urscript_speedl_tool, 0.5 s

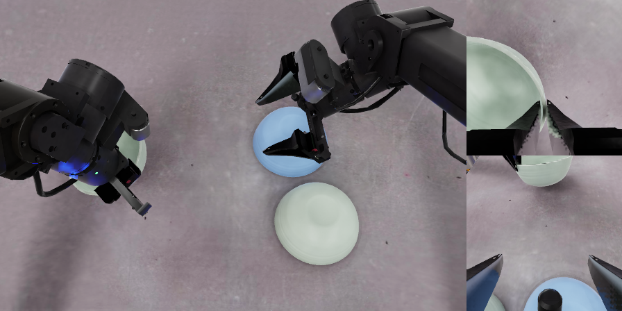R 51 489 326, -78 62 -7, -8 2 100, 88. L -161 518 248, 13 97 22, 70 7 -71, 6. Camera 604, 0 87 49, 100 0 0

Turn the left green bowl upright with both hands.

speedl(in_tool([-0.064, -0.073, -0.072, -0.01, 0.00, 0.00]), a=5) # right
rq_move(0) # right
speedl(in_tool([-0.069, -0.006, 0.001, 0.16, -0.32, 0.05]), a=5) # left
rq_move(255) # left
